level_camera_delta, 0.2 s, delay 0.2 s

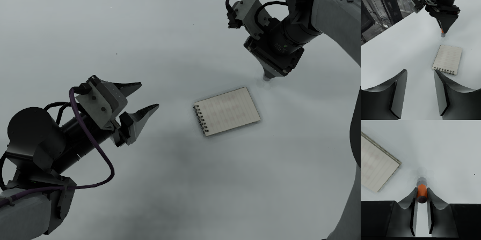R 172 653 407, -31 93 20, 51 -1 86, 14. L -76 554 293, 75 2 66, 64 17 -75, 45. Camera 702, -2 91 41, 100 2 0

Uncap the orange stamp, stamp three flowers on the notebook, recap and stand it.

R500499504501500499486 L500499500500500500501
